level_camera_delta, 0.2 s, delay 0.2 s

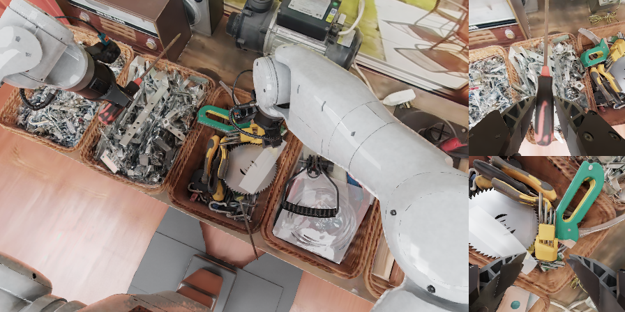R 72 675 279, -8 99 8, -20 -10 97, 73. L -243 593 313, 15 97 21, 82 0 -58, 29. Camera 779, 0 96 29, 100 0 0

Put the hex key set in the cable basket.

R499521502500500500499 L500499501500500500471
